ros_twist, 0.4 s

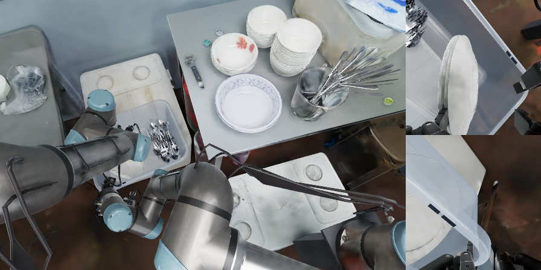R 472 303 -271, 57 33 -75, -73 62 -29, 26. L 575 227 -193, -12 26 -96, -76 60 26, 88. Camera 148 -4 756, 37 -13 -92, -32 -95 0

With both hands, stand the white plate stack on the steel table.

right_twist: {linear: {x: 0.000, y: 0.001, z: 0.000}, angular: {x: 0.00, y: 0.00, z: 0.00}}
right_gripper: {position: 0.001}
left_twist: {linear: {x: -0.019, y: 0.014, z: 0.012}, angular: {x: 0.00, y: 0.02, z: 0.01}}
left_gripper: {position: 0.088}
